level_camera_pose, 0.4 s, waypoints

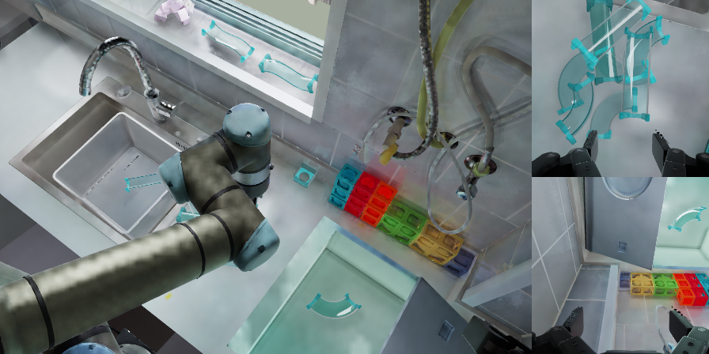R 316 527 40, 30 87 38, -82 3 57, 88. L -28 816 364, 1 100 -1, 34 1 94, 59. Camera 1156, 0 88 47, 100 0 0
R579632260530587538418503557088 L493704341501600499534501594059

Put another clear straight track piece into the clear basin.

L486713348500600500538500592059
